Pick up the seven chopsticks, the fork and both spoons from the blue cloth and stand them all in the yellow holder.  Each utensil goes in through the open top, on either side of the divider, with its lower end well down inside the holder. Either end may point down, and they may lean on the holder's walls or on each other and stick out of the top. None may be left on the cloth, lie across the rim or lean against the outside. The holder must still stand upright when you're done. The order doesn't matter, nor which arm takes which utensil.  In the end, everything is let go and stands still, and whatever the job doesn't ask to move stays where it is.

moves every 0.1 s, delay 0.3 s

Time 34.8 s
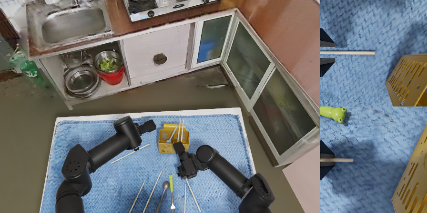C561 R528823329500600500593500536005e582741282 L464811364505600502547500412019e427722301

R498461516513500508496
R498457520516500510496
R497457522516500510496
R497457524516501510496
R496457525517500510496
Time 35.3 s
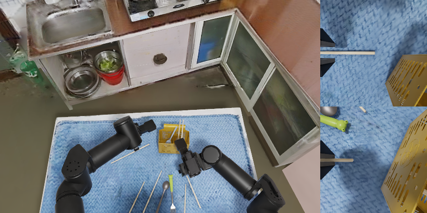C561 R527808334491598516593502537005e590739279 L464811364505600502547500412019e427722301

R497458526517500510496
R497458527516500510496
R497458527516500510496
R497458528517500510496
R498459527517500510496
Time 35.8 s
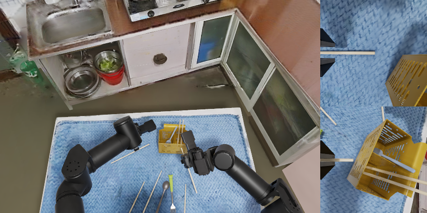C561 R525787347476586544592506538005e600737273 L464811363505600502547500412019e427722301

R498459527516501510496
R498460527516501510496e504504492
R497460527516500510496e502505493
R497460526516500510496
R497459527516500510496
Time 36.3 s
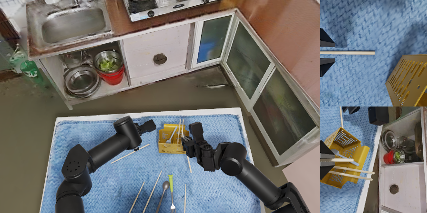C561 R524766361463564568591509541005e605736270 L464811363505600502547500412019e427722301

R498459526516500510496
R498459526516501510496
R498462520514501509496
R499465515513500508496
R501480509507500504496e495507498
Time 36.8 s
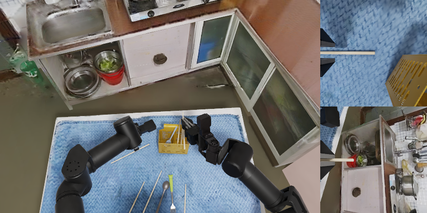C561 R522745375454534582589512544005e605738268 L464811364505600502547500412019e427722301

R501495503e495506499
hold
hold
hold
hold
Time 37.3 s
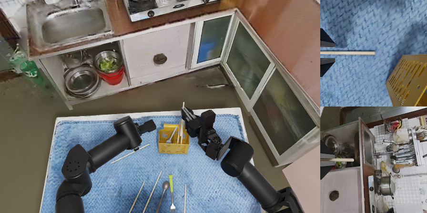C561 R522736378453522585588513546005e603740267 L464811364505600502547500412019e428723301

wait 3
R500515498501500500496 L503512501499500502500
R500530496502500500496 L505524502498500503500
R500529495 L508520498
R500529495500500500496 L504515497499500502500
R501530496 L503513500
R500541493500500500496 L505515498498501501500
R500539494e492516485 L503512498
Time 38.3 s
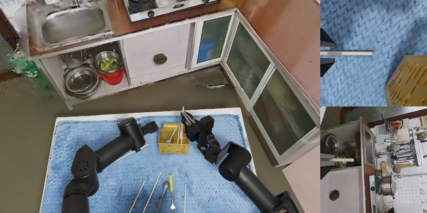C561 R522744378453518586588511546005e602744263 L465817365501600501547501412019e434725301

R500540494501501500496e490517485 L503510499
R501536495 L502509498
R500538494501500500496 L502507498
R500538494 L502506498
R500528495 L503504498
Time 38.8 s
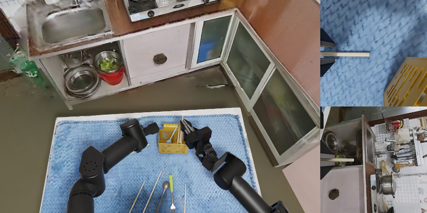C561 R522762375454516587589510545005e599750257 L466822365499600500547500412019e439727301

R500520496500500500496 L503503498
R500518497 L503503498
R499518497500500500514 L503502498500501500481
R500508499500500500514e495504496 L503502498500501500481
R500501500500500500512 L502502499500500500490
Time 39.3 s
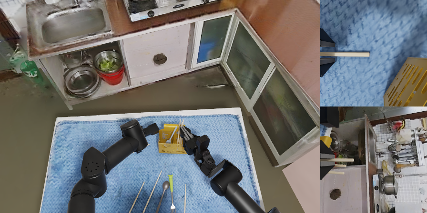C561 R522775373453514587588508546005e596754254 L466823365499600500547500412019e440728301

L501501499500500500494
L501501499500500500494
L501501499500500500494
hold
R504503489493503498500 L501490499500499498494
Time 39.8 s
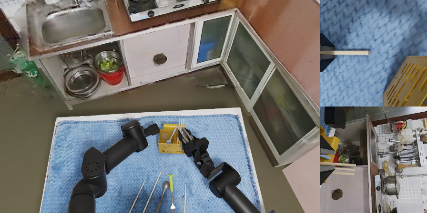C561 R522777373453514587588508546018e595755252 L466823365499600500546501411006e438727301

R509506478487505496500 L501478498501499497494
R508506473486504495500 L502465502506497494494
R506508474486504496500 L506460504510495490494
R503506480489503497500 L506466502508496490494
R503507481489503497500 L508469499508496490494
R504510479487503496500 L511465499509495489494
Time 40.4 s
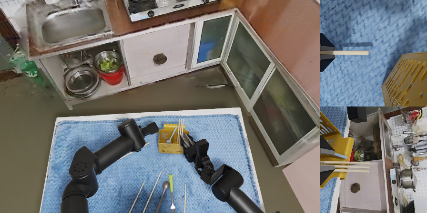C561 R525781363461535585592513537018e600752250 L467813364507599507550502414006e428726299

R503508481489503496500 L509468499508495490494
R503507481489503496500 L512468500508496490494
R503510478487504497500 L516467499509495489494
R502508482489503497500e493506497 L513470500508495490494
R501508483490503497500e491507498 L515471499508495490494
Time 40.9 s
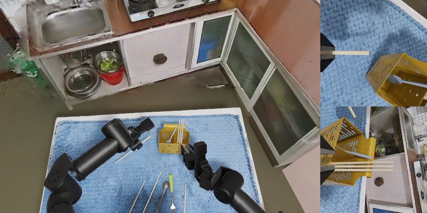C561 R526786353469555578595514528018e601752249 L472798363523595521557504418006e414729293

R501509482489504497500 L518469500509495489494
R501508484490503498500 L518472500508496490494
R501508485490503498500 L519474502508495490494e497508491
R502509483489503497500 L524472503509495489494e499509492
R500508485491503497500 L518475503508496491494
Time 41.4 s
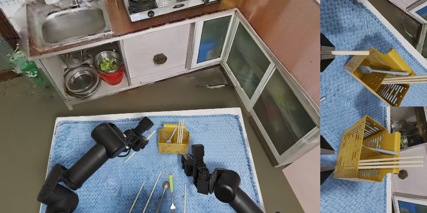C561 R527791343476571566597515519018e599754249 L480784362537585537565504424006e410736286

R501507487491503497500 L521476504508496490494
R501510483489503497500 L525474506509495489494
R502508486490503497500 L523477505508496490494
R501508486490503497500 L524477506508496490494
R501510484489503497500 L525476509509495490494
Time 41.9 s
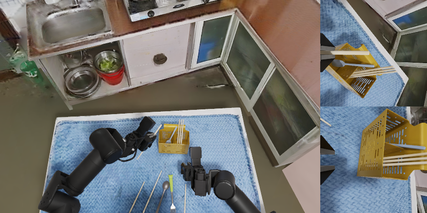C561 R528796334484584552599512510018e595756250 L492771364548571552572502431006e412742282

R499510485491503498500 L524478507508496490494
R500510485490503497500 L523479509508495490494
R500511482488503497500 L524477513509494490494
R499510485490503497500 L523480510508496491494
R500510486491503497500e504494509 L521480511508496491494
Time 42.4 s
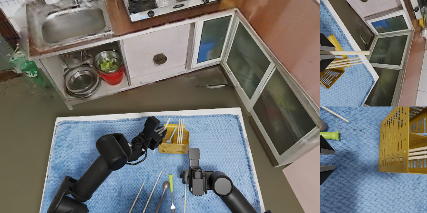C561 R528801326491593536600509502018e592757251 L503760368554553565578498437006e418748279

R499510486491503498500e511488514 L519481512507496491494
R503509488492502496500 L519483510506497492494
R502506492494501497500 L512488508505497494494
R502506494495501498500 L509489505504498495494
R502506494495502498500 L506489505503498496494
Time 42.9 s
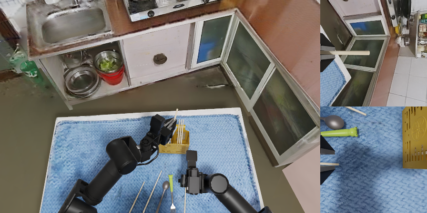C561 R528806317496598519600505495018e593755255 L514750373556535575582492443006e425753277

R502506494495502498500e507489512 L505488505503498497494
R502504496497501498500 L504490504503499497494e500497503
R502503497498500498500 L504492503502499498494e498497503
R501503496497500499500e505490510 L502493503502499499494
R501503497497501499500e507488512 L503491503503499498494
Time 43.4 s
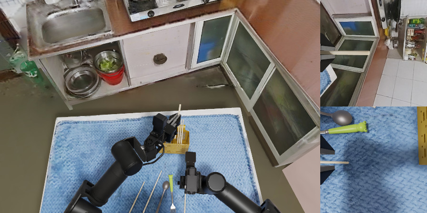C561 R528809314499599511600502492018e596751260 L518745375556526579583488445006e429754277

R503503499 L503492503502499498494
R501503498498500499500 L503494503502499498494
R501502499 L502495502
Re504490509 L501498501e496496503
Re505490509 Le495496504
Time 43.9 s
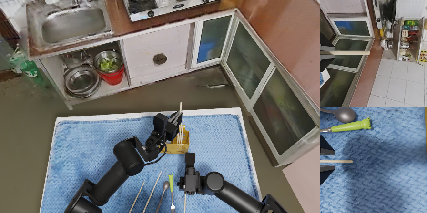C561 R528811312500600506600500491018e598747263 L519742376555522581584488447006e429754278

R502499502 L499498502
L500497501
L500497501
L500497501
hold
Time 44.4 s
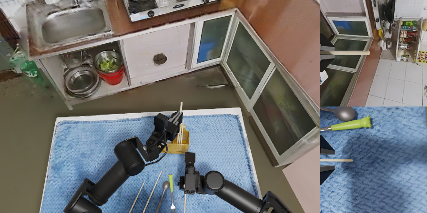C561 R528811312501600506600500491018e598746265 L519743376555522581584488447006e428753278

hold
hold
hold
hold
L500515497
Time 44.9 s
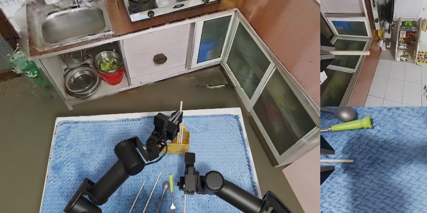C561 R528811312501600505600500491018e599745265 L519742377555521581584488447006e428754278

L500530495501500500494
L499529495
L500530495500500500494
L499531495502500500494
L500542492501500501494
L500540493
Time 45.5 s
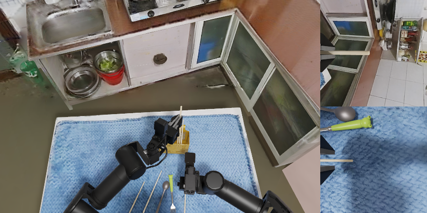C561 R528811312501600505600500491018e599745265 L519750376555518582584489446006e427756274

L500540493501500500494
L500537493
L501538492500500500494
L501538493501500500494
L501527494
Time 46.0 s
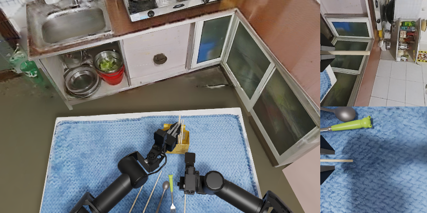C561 R528811312501600505600500491018e599745265 L519768373554516582584491446006e428760267

L501521495
L501518497502500500494
L501517496501500500514
L501509497499500500513
L501500499500500500510
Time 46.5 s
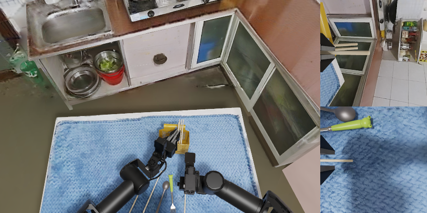C561 R528811312501600505600500491018e599745265 L519780371554514583584492446006e429762264

hold
hold
hold
hold
L494501489494500503500
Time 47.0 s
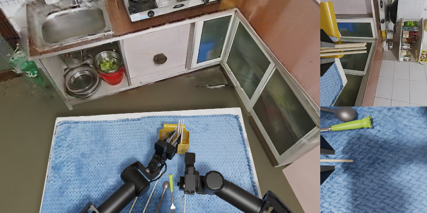C561 R528811312501600505600500491018e599745265 L519783370554515583584492446017e429763263

L487502479489500506500
L480501473487500508500
L479502470485499508500
L487500481491500505500
L487501482491500505500
L481508474486499508500
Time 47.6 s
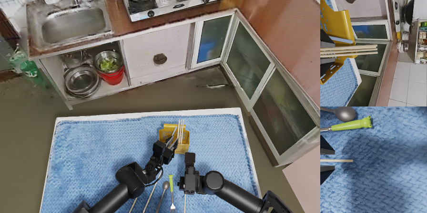C561 R528811312501600505600500491018e599745265 L512785360550537578586491449017e422761261

L486502483491500506500
L486502484491500506500
L481508476486499508500
L485502485492499505500
L485504486492500505500
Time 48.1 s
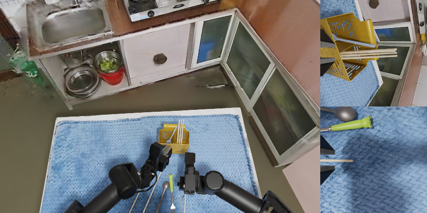C561 R528811312501600505600500491018e599745265 L505788350545556570587492451017e416759260

L480512476486500508500
L485506485491499506500
L486505487491499505500
L482511478486499508500
L485507487491499506500
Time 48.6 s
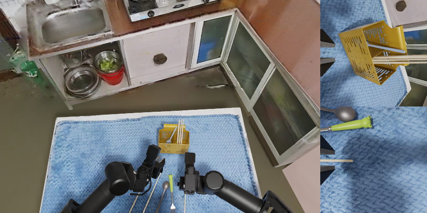C561 R528811312501600505600500491018e599745265 L496791340536573558588494453017e415759260

L487507487491499505500
L481513479486499507500
L487509487490500505500
L486510488491500506500e486488511
L482515480487499508500e481483514
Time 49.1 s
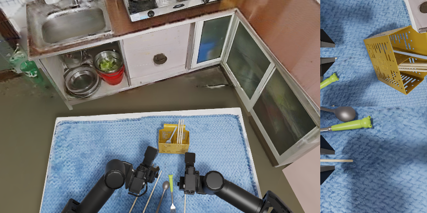C561 R528811312501600505600500491018e599745265 L488797330525588540589495455017e416758262

L482513487490500507500
L486512489491500506500
L485512487490499506500
L486514486490500506500e485484512
L491508493495500504500e484482513
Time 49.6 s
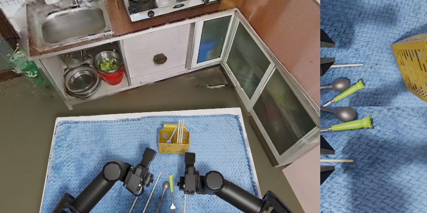C561 R528811312501600505600500491018e599745265 L481802323515596524590497457017e412754267

L490507496496500504500
L493508494495500503500
L492508495495500504500
L494506495496500503500e491485511
L496505497497500502500e489483513
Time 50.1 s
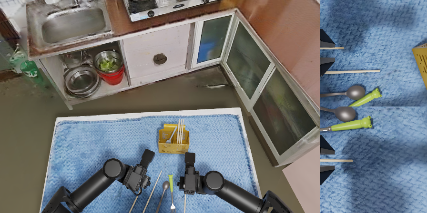C561 R528811312501600505600500491018e599745265 L476807318508599513591498458017e408749271

L492504498498500503500
L495504497497500502500
L495505497497500502500
L496504498497500502500e495487510
L498502499e495488509
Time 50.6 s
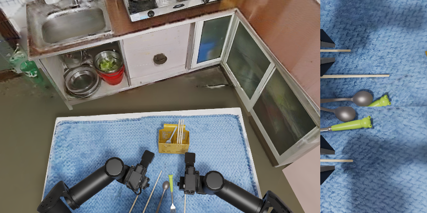C561 R528811312501600505600500491018e599745265 L474810316504600507591499458017e406744275

L495500502
hold
hold
hold
hold
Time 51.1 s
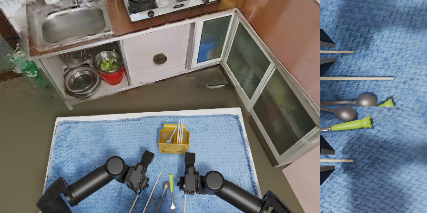C561 R528811312501600505600500491018e598745266 L473811315502600504591500458017e406742277

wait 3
R500514503498501500500
R501529507495501500500
R501530506496500500500
R501523505498500499500e494496511
R500515501e497494510
R500509501
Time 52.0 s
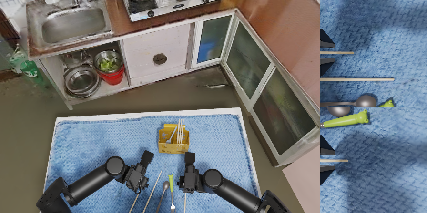C561 R528819314500600501600500490018e596746267 L473811315502600504591500458017e405742277

R499505500
R500503500
R500502500500500500482
R500502500500500500482e501496504
R501500499500500500490e501496504
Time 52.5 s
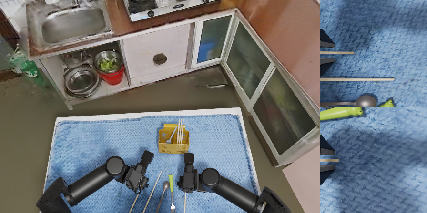C561 R528823315500600500600500490018e595745270 L473811315502600504591500458017e405742277

hold
hold
hold
R500489502
R499477504501499501497
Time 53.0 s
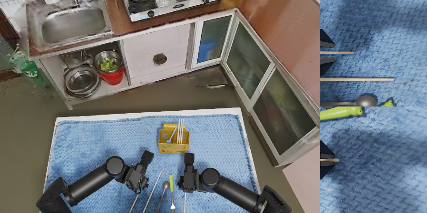C561 R528823315500600501600500490004e596743270 L473811315502600504591500458017e405742277

R498464514509497503497
R498457521515496505497
R497453527518495506497e521479501
R497452530519495506497e519478502
R498452533519494506497
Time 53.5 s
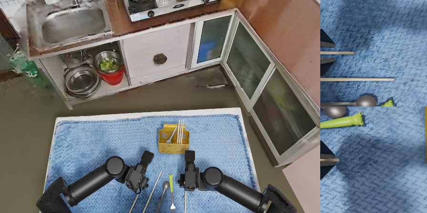C561 R528811318497599510600503494004e600740270 L473811315502600504591500458017e405742277

R497453533519494506497
R498453536519495506497
R497455535519494506497
R498455536519494506497
R497455536519495506497
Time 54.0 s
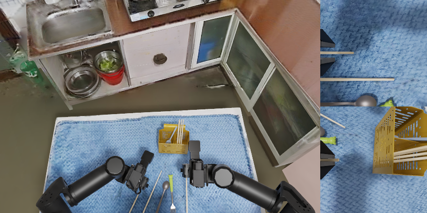C561 R527788334485590542599513507004e608731270 L473811315502600504591500458017e405742277

R498455537519495505497
R498456536519495506497
R498455537519495506497e502499498
R498456536518495506497e500501499
R497458535518495506497
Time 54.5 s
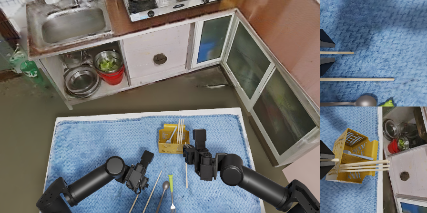C561 R526766353471568567596518523004e612726270 L473811315502600504591500458017e405742277

R498458535518495506497
R499457535518495506497
R499455535518496506497
R499459527516496505497
R499462520514497504497
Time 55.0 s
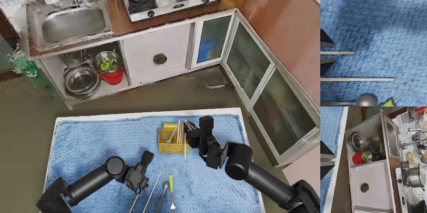C561 R525743371458539582591516538004e613725270 L473811315502600504591500458017e405742277

R500478511508499502497e496505501
R499492504e497506500
hold
hold
hold
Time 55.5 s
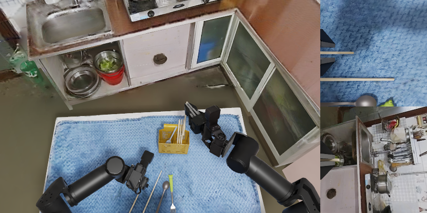C561 R525729379453521586588512545004e611725271 L473811315502600504591500458017e406742277

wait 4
R500515497 L502511503499500500500
R500529494501500500497 L503523506497500501500
R500528494 L504518504
R500529494500500500497 L503512502
R501531494502500500497 L502511503499500501500e505496507
R500541492500500500497 L502513501e506496509
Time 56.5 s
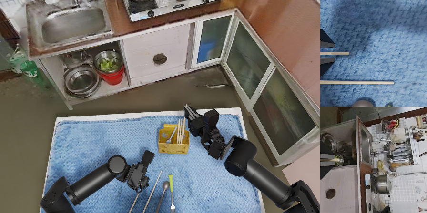C561 R524737378453520586588512545004e611729269 L474817316501600501591500458017e409743279

R499539492501500500497 L502510502
R499539492e493521487 L501508501
R499538492500500500497e492520487 L502507500
R501536492501501501497 L501506500
R501536493 L502506498
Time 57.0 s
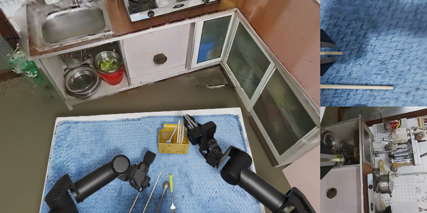C561 R524752375453517587588509546004e609735264 L474822318500600501591500458017e411743281

R499527494 L502504498
R499520495500500500497 L502502498
R500518496 L502502498
R499518496500500500515 L502502498499500500483
R500507498500500500515 L501502498499500500483
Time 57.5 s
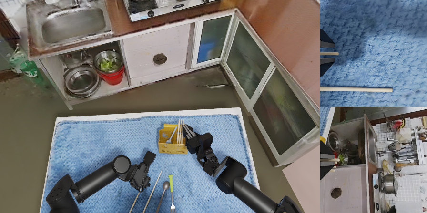C561 R525765373454514588589509545004e606742260 L474824318500600501591501458017e412743281

R500500499500500500512 L499502499499500500490
L498502500
L498501500
L498501499
L498501499
